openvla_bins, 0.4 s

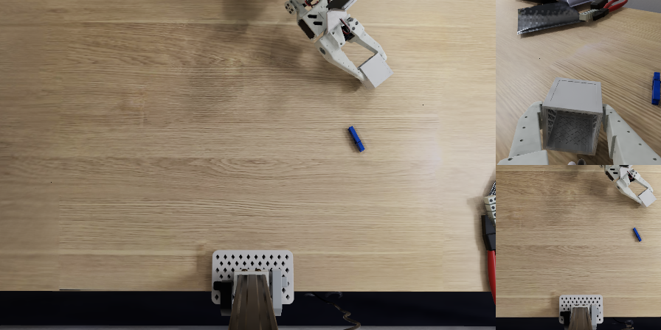R 197 -162 633, 65 75 11, -75 66 0, 39. Camera 648, -1 -18 -98

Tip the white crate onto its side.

126 131 138 111 124 128 56
